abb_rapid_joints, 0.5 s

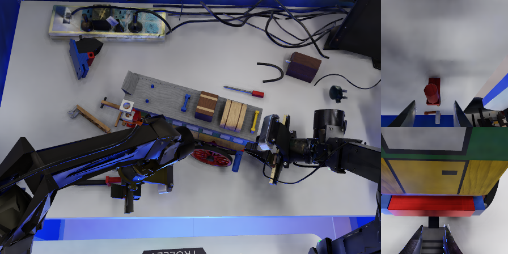R joints -6 94 33 -5 -59 -66, 279 -187 42, 27 83 -49, 95 -31 0, 22. L joints -53 113 78 -76 -18 33, 205 120 49, 0 47 -88, -100 1 0, 41. Camera -4 10 856, 38 -7 -92, -4 -100 6
T_ROB_R: MoveAbsJ [-6.0,93.8,32.6,-5.4,-58.7,-65.9], vmax, fine, tool0;
T_ROB_R: g_MoveTo 22.0;
T_ROB_L: MoveAbsJ [-53.4,113.3,77.7,-76.2,-18.4,33.5], vmax, fine, tool0;
T_ROB_L: g_MoveTo 40.8;

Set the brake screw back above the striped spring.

T_ROB_R: g_MoveTo 0.0;
T_ROB_L: MoveAbsJ [-52.5,113.1,73.1,-70.7,-19.5,34.9], vmax, fine, tool0;
T_ROB_L: g_MoveTo 39.9;
